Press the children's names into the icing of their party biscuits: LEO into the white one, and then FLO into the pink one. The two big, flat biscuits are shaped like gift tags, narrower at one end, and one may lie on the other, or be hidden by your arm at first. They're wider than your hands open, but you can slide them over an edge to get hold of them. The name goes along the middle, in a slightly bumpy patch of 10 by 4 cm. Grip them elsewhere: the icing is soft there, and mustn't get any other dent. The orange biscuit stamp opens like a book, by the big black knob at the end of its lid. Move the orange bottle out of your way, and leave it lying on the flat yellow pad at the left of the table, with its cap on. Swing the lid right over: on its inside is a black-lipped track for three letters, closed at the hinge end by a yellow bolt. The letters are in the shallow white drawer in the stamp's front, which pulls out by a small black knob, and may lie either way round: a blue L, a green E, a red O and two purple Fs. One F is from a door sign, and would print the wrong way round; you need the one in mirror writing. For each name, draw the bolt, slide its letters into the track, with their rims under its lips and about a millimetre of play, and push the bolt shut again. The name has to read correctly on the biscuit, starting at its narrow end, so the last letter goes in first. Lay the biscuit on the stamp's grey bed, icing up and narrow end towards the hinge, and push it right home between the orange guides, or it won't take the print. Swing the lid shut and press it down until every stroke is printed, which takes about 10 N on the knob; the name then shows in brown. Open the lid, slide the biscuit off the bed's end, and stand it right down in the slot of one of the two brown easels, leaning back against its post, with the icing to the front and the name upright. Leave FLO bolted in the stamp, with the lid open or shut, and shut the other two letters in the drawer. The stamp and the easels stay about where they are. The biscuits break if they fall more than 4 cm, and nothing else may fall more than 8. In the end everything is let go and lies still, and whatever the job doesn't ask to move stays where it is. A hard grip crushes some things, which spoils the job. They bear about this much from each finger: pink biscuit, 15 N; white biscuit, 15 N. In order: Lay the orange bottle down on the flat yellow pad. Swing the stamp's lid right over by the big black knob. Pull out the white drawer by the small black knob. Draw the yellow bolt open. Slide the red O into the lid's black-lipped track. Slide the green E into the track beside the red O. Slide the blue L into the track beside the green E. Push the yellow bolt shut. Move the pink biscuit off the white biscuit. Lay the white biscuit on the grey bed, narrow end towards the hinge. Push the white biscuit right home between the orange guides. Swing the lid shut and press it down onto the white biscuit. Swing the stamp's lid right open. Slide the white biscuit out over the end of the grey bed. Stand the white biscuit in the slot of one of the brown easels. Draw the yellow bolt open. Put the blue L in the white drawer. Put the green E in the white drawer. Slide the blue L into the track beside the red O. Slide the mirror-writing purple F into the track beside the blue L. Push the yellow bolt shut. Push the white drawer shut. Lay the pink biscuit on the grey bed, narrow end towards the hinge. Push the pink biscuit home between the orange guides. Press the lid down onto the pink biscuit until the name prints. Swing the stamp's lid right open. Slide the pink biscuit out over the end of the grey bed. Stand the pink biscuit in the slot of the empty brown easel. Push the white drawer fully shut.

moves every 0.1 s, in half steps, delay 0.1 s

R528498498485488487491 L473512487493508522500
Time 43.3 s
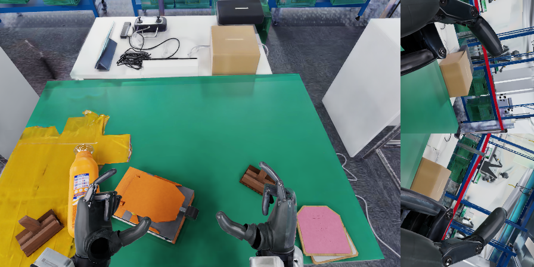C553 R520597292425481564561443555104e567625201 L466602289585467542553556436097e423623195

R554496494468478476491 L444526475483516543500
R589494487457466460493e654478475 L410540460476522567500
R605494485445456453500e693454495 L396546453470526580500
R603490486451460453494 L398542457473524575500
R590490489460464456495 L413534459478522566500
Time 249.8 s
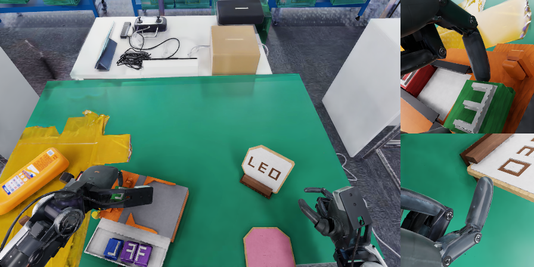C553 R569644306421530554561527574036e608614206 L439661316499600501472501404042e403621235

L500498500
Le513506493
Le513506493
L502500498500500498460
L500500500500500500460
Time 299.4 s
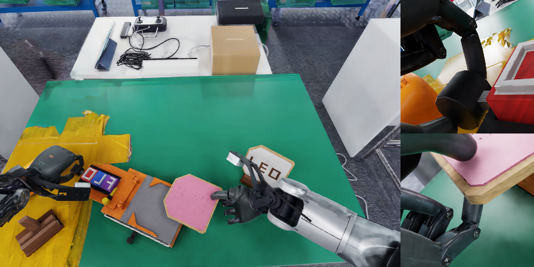C553 R509658311401511489511599508009e590607258 L401668337506596529438526426028e389603254

R499496504
R498496502
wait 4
R494508489502498498500
R489514476
R479524458499496496500
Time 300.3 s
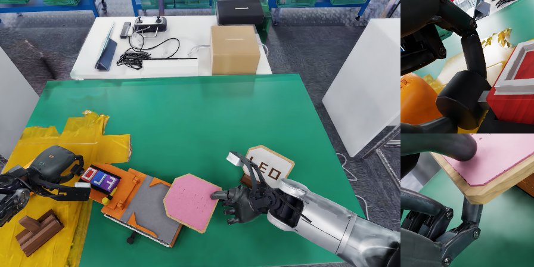C553 R509659309401512489511599509009e589608256 L401668337506596529438526426028e389603254

R472530447499496496500e482532465
R474530456e480534465
R479526470
R492512491
R499502504
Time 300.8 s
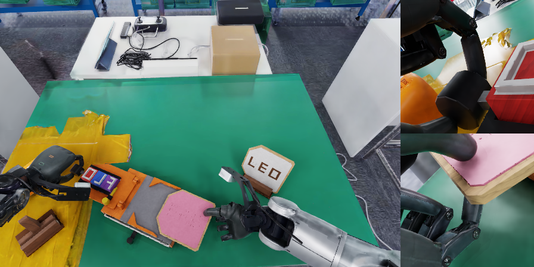C553 R504665301402514488513599509009e587613252 L401668337506596529438526426028e389603254

R501500506
hold
hold
hold
R486508501
R474516504
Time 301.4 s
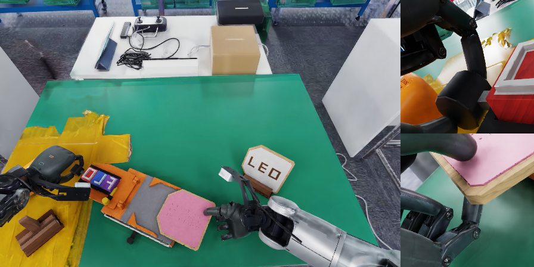C553 R504666302402514488513599509009e585613252 L401668337506596529438526426028e389603254

R465508510
R462498514
R468494513
R473498510
R487502505
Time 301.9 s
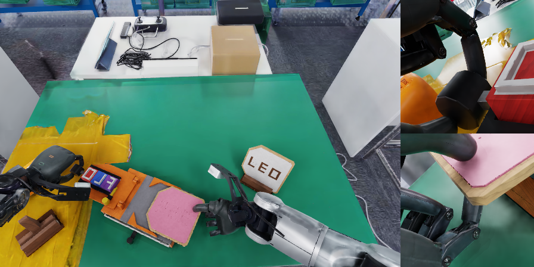C553 R496666305402513488512599509009e578613254 L401668337506596529438526426028e389603254

R492500502
R500502500e496506493
R502502498e498506492
hold
hold
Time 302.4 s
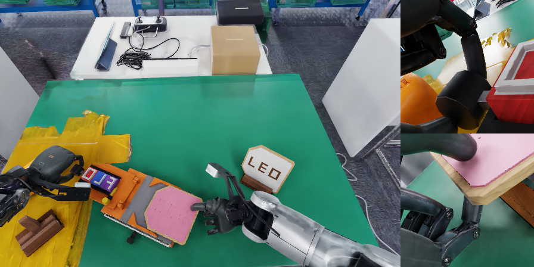C553 R495666305402514487513599509009e576614254 L401668337506596529438526426028e389603254

R500500498500500500526
R500500498500500500526
R502500500500500500513
hold
hold
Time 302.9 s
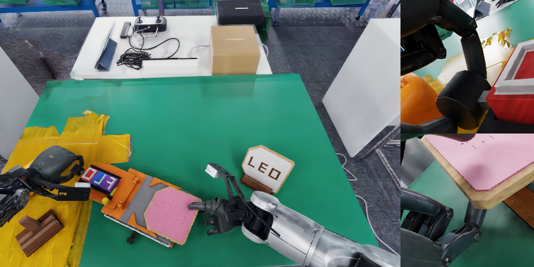C553 R495666305402514487512599509028e578614254 L401668337506596529438526426028e389603254

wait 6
R520508489
R540514479
R546510466504500499500
R540496457510500498500
R517492447530496498500
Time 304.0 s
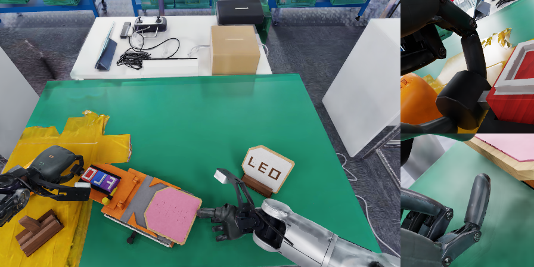C553 R503666299402514488513598513028e584615249 L401668337506596529438526426028e389603254

R499494441547494498500
R488490455524494499500
R489484478500498500500
R480478511
R473482524
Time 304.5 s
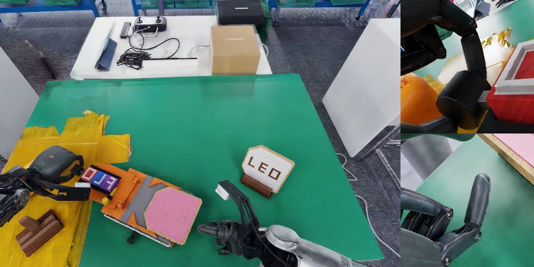C553 R501663292402517488513594531028e589617244 L401668337506596529438526426028e389603254

R467492526
R467504517
R468506511
R467500509
R469498509
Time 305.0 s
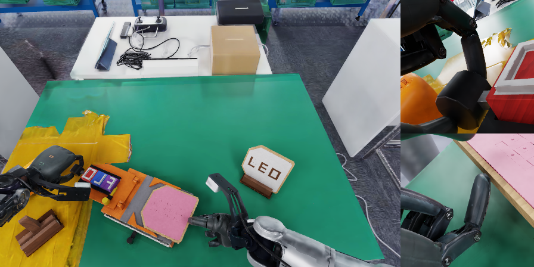C553 R494663297402517489513594531028e582617247 L401668337506596529438526426028e389603254

R471498508
R477498505
R480498504
R490500500
R495500497
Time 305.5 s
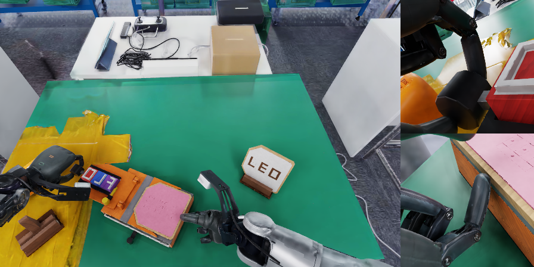C553 R490663298402517489513594531028e578617249 L401668337506596529438526426028e388603254

hold
hold
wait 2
R519500492 L503460497497502495490
R539500483 L505420497494502489490
R584504490490514500500 L518368498496506480490
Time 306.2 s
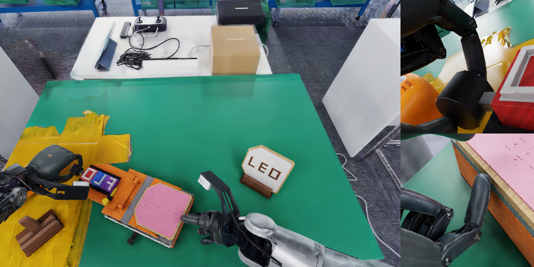C553 R493663296402517488512594531028e582617247 L401661336509596525439525425028e384601251

R612504498478528505500 L527342494495506477490
R601506513477532505500 L544352486494504475490
R575504523477532505500 L553374482495500477490
R528500514488516503500 L564392476491498467490
R497500503502500500500 L574402472487500458490
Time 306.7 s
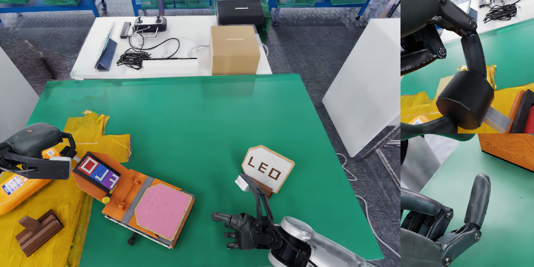C553 R512663299401512508513598512028e593617241 L414629331533593514446531422028e372596245

R490500500e489506494 L583418468489500459490
Re492506493 L591428466490500463490
L600442462490500463490
L604452461490500463490
L608470458493500469490
